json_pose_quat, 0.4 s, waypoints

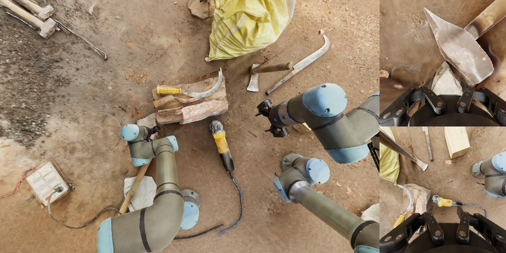R 305 -90 397, -2 9 -100, -99 -17 0, 66. L 452 410 -21, 1 -12 -99, -12 99 -12, 84. Camera 312 210 1115, 9 -3 -100, -32 -95 0
{"right": {"position": [0.305, -0.090, 0.397], "rotation": [0.028, -0.763, 0.644, 0.035], "gripper": 0.066}, "left": {"position": [0.452, 0.410, -0.021], "rotation": [0.000, 0.058, -0.996, 0.061], "gripper": 0.084}}

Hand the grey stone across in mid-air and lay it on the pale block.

{"left": {"position": [0.454, 0.411, 0.003], "rotation": [0.041, 0.059, -0.996, 0.059], "gripper": 0.043}}
